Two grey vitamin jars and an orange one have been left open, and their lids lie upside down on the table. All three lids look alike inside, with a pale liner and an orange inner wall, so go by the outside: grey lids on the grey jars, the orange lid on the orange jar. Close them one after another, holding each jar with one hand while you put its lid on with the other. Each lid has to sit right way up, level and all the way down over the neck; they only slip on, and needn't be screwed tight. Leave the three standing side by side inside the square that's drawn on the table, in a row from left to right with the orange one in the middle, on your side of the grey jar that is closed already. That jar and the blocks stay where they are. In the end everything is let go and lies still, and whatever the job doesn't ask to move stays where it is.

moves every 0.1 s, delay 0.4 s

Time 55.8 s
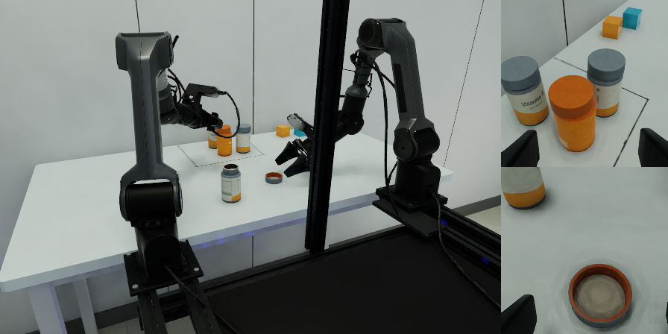C523 R523599484418555485482500598084 L471575516546542578585504448067

L499499464498504501500
L500500456497505501500
L500500468498504501500
L502503468498504501505
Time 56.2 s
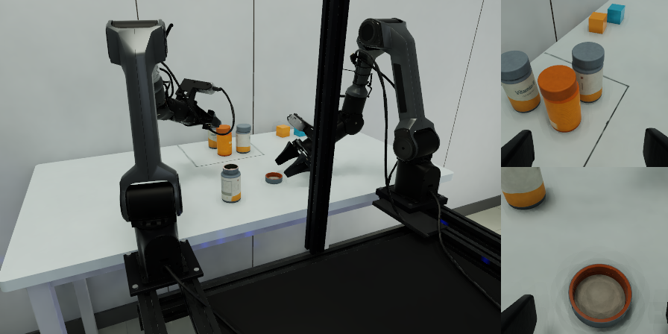C523 R523599484418555485482500598084 L469571506548544576583504444072

L503506464498505501505
L504508457498506501500
L503506469499505501500
L504507469498505501500
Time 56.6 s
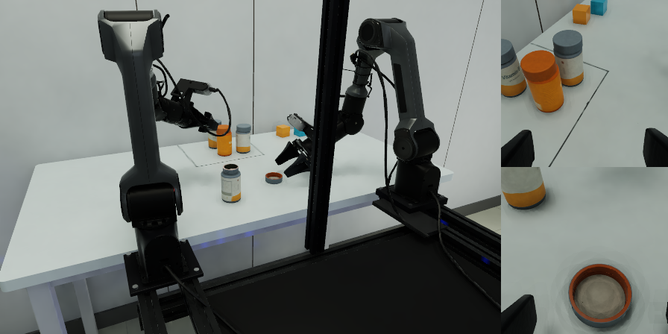C523 R523599484418555485482500598084 L469570494551546573580504441073

L506510465498505501500
L508512458497506501500
L507510468498505501500
L507511469498505500505
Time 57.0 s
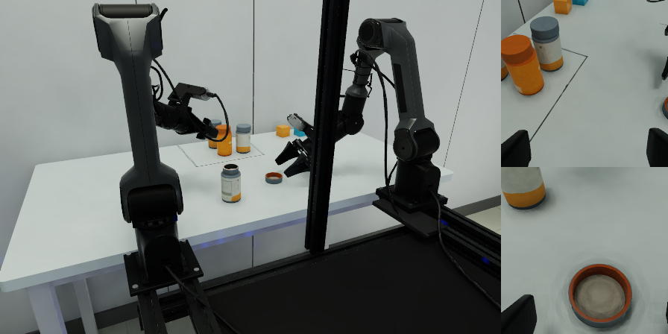C523 R523599484418555485482500598084 L470571483554548569577504437076

L508513466498505500505
L511516460497506500500
L509512470498505501500
L509511473498505501500
